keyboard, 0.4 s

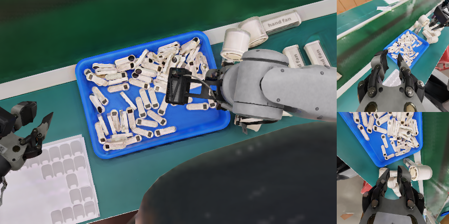R 101 867 201, -19 96 21, 12 -19 97, 20. L -239 779 127, 49 42 77, 85 -4 -52, 23. Camera 1022, 0 99 17, 100 0 0

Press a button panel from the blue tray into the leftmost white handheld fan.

R> a32 f20 s25 k5 q8 l5 x1 L> d21 r3 s8 i2 e5 l1 x1
